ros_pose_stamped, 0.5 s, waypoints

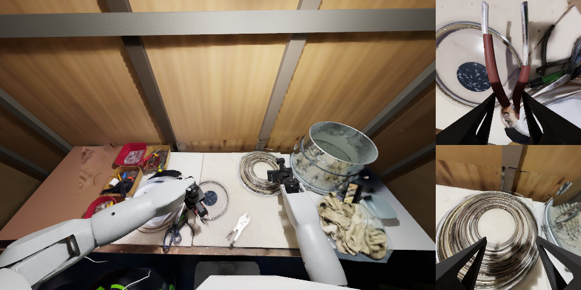R 594 -289 124, 78 -8 -62, 3 -99 17, 89. L 419 189 80, 0 0 -100, -57 82 0, 48. Base. Camera 156 62 861, 66 1 -75, 0 -100 -1
right_pose: {position: {x: 0.5944, y: -0.2893, z: 0.1242}, orientation: {x: 0.899, y: 0.052, z: 0.431, w: 0.067}}
right_gripper: {position: 0.0891}
left_pose: {position: {x: 0.4186, y: 0.1894, z: 0.0795}, orientation: {x: 0.301, y: -0.953, z: -0.001, w: 0.001}}
left_gripper: {position: 0.0481}
base: {forward: 0.0000, left: 0.0000, turn_left: 0.000}

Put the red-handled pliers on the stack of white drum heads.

right_pose: {position: {x: 0.5944, y: -0.2892, z: 0.1243}, orientation: {x: 0.899, y: 0.051, z: 0.431, w: 0.067}}
left_pose: {position: {x: 0.4805, y: 0.3431, z: 0.0763}, orientation: {x: 0.559, y: -0.829, z: -0.003, w: 0.006}}
left_gripper: {position: 0.0042}
base: {forward: -0.0001, left: 0.0002, turn_left: 0.000}
